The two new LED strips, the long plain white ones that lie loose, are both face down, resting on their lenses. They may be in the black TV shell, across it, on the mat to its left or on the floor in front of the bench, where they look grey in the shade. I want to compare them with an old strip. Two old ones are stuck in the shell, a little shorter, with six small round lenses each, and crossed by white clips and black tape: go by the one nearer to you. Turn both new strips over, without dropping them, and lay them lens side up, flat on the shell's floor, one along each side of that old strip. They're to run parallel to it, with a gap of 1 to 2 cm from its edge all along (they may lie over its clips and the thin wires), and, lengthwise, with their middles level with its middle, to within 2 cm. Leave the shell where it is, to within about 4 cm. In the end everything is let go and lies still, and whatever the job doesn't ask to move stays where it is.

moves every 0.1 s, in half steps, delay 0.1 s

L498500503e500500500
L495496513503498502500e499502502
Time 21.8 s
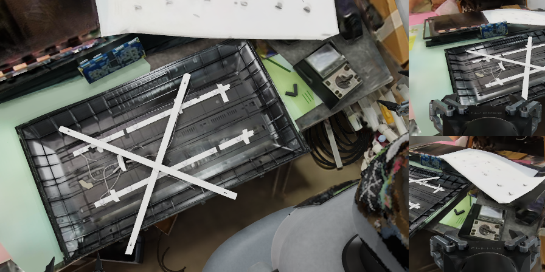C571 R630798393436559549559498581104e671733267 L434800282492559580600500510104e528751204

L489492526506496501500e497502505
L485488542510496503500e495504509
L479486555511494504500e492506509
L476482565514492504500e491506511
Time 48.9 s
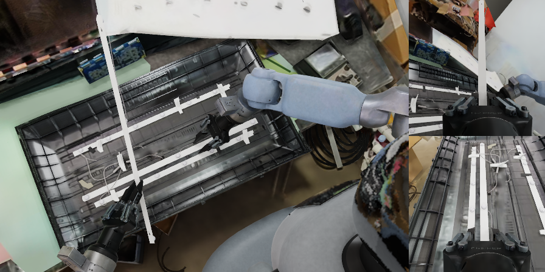C571 R503832360447580471456503590031e622744347 L472781322536518592574434485018e456700194

R484424507471512513505 L537514517509494484490
R492438514469516514507 L537514517508494482490
R496448514467516513500 L534514517507494483490
R499454509465516512505 L532514516507494483490
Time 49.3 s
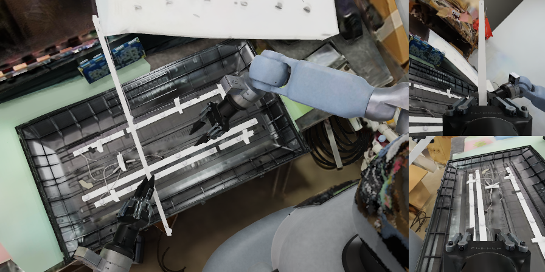C571 R500817361437566460463520591038e625743347 L479783326532507594566426483018e463712193

R498454511465518512500 L535512516507494483490
R498456508466516510505 L533512515506494485490
R499460506466516510500 L533512515508494486490
R496458507467516513500e498516476 L532512516508494486490
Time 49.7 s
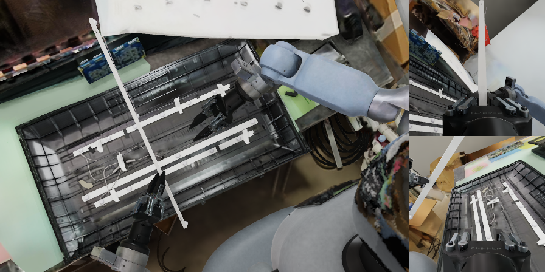C571 R500808362428552454470537588043e626744345 L485784329529499596559422481018e469720193

R495462504467516513500 L532512516506496485490
R494460506464516514500 L531510518506496485490
R496460507464516514500 L532512516506494485490
R497462510465516512500 L535512516506494485490
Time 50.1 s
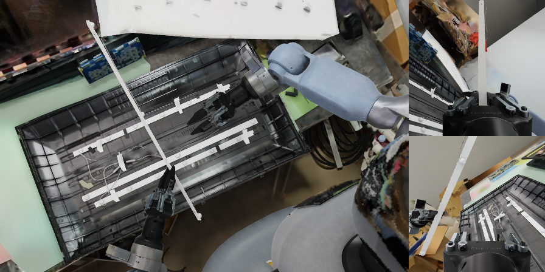C571 R499800362419532452474555579044e625747341 L490785332525491596552417479018e475728195

R496462507465514512500 L535510516506494485490
R495462509466514515500 L534510517507496488490
R497462510466514515500 L534510517507496488490
R497466510464514514500 L533510519506494485490
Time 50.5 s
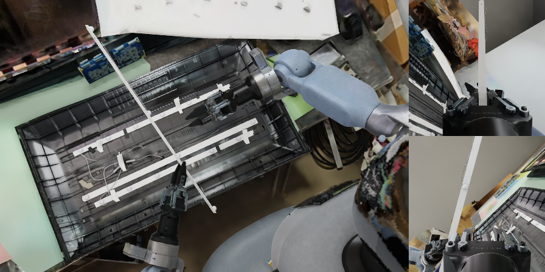C571 R498791364411509455475573564044e624750336 L497787336520483597544414476018e484737198

R496464511464514514500e502508485 L537508519506494485490
R494466510466514515500e503506488 L539508520505496487490
R498472508467512513500 L539508520505496487490
R496478507471510511500 L539504520507498488490
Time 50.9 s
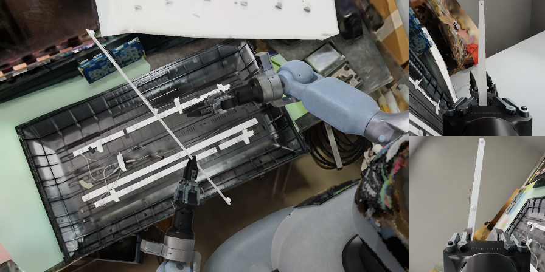C571 R497784366407490464473584547044e623752332 L503788340514477596537411474018e491743201

R494478506475508511500 L536502518506498490490
R497480510481506510500 L528502516504498493490
R499488506485504505500e507496508 L522502510
R499490506488504505500e513492514 L520502509502500497490
